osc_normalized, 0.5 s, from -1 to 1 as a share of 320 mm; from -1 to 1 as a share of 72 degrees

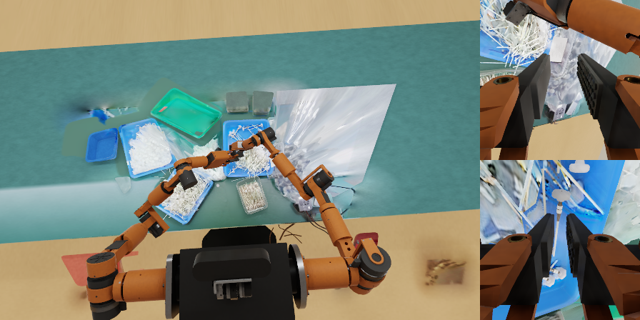R 602 -2 48, 24 33 -91, -4 94 33, 11. L 475 -28 284, 28 -64 -71, 29 -65 70, 25. Camera 76 -26 1447, 31 -1 -95, -6 -100 -1

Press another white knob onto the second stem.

[-0.007, -0.010, 0.091, 0.000, 0.000, 0.000, 0.64, 0.000, 0.000, 0.000, 0.000, 0.000, 0.000, 0.26]
